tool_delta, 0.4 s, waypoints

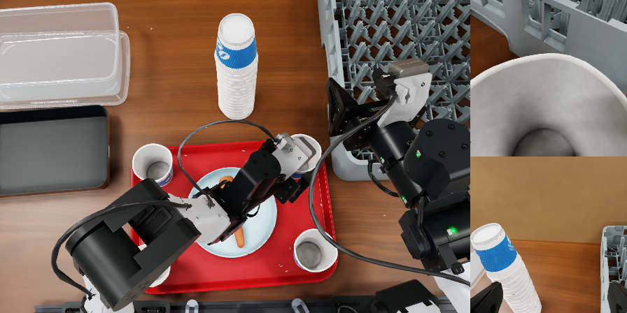R 174 568 295, -33 21 92, 94 18 29, 74. L 129 838 266, 67 48 57, 65 -3 -76, 72. Camera 910, 0 95 31, 100 0 0

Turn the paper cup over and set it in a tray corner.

R505510496495503481501 L503501503502501502499
